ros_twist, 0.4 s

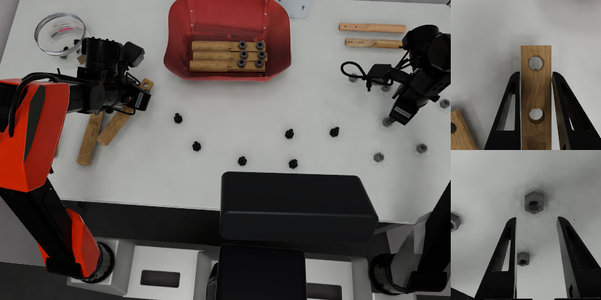R 349 -348 49, 0 0 -100, 84 -55 0, 32. L 382 255 50, 53 -29 -79, -47 -88 1, 26. Camera -41 48 800, 35 0 -94, 4 -100 1

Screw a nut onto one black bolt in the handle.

right_twist: {linear: {x: 0.000, y: 0.000, z: 0.000}, angular: {x: 0.00, y: 0.00, z: -0.01}}
right_gripper: {position: 0.030}
left_twist: {linear: {x: 0.003, y: -0.002, z: 0.010}, angular: {x: 0.00, y: -0.03, z: 0.01}}
left_gripper: {position: 0.000}
